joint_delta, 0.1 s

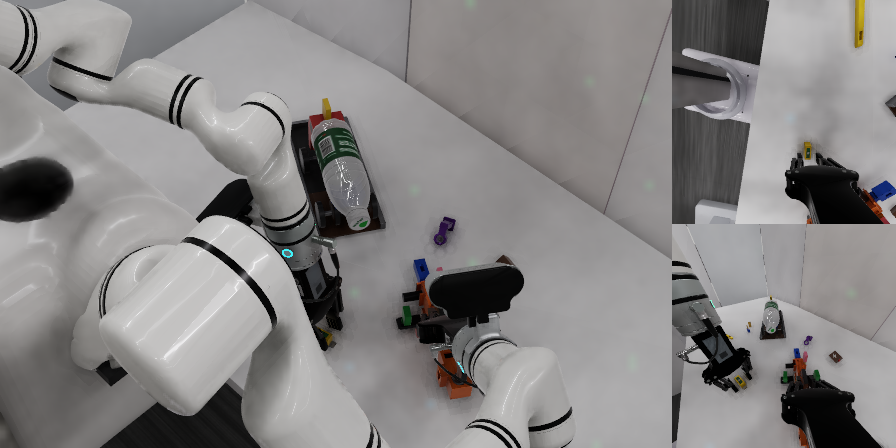R joints 9 102 -100 -70 -92 -51 101, 383 -150 64, 43 63 -64, 82 -57 0, 20. L joints -56 -119 134 70 132 69 7, 284 -43 23, 6 -25 -97, 97 24 0, 25. Camera -194 -531 1012, 47 46 -75, 70 -71 0

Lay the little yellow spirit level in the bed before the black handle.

R506504499507499503499495 L493507522493483474493494
